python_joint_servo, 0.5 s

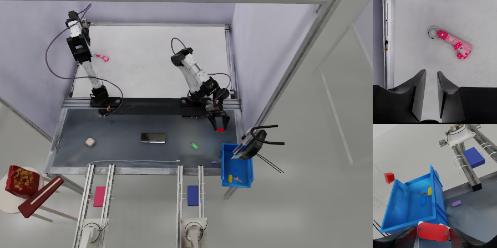R joints -137 49 28 -2 41 42, -275 -432 185, -95 2 -30, 14 90 -41, 48. L joints 21 107 95 -54 5 9, 390 451 156, 41 8 -91, 19 -98 0, 16. Camera -867 -251 1406, 45 1 -89, 1 -100 0
right.servo_j([-2.396, 0.858, 0.488, -0.042, 0.715, 0.727])
right.gripper.move(0.048)
left.servo_j([0.373, 1.869, 1.660, -0.949, 0.086, 0.165])
left.gripper.move(0.016)

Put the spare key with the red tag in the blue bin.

right.servo_j([-2.556, 1.184, 0.593, 0.397, 0.314, 0.451])
right.gripper.move(0.002)
left.gripper.move(0.017)
